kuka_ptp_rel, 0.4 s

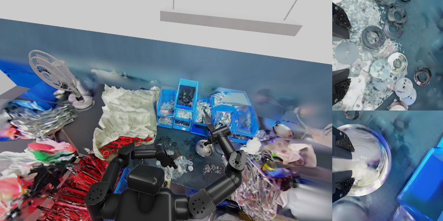R joints -96 -63 100 -72 -65 67 29, 506 -489 137, 19 7 -98, 35 -94 0, 21. L joints -70 3 -96 -83 104 47 45, 366 -171 16, 27 -30 -92, -81 -58 -5, 55. Camera -48 -65 1234, 66 -2 -75, 1 -100 3

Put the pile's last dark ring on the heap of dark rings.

R: GRIP(20.9)
L: PTP_REL {A1 -2.76, A2 3.12, A3 3.87, A4 -3.27, A5 11.57, A6 4.50, A7 8.54}
L: GRIP(55.5)
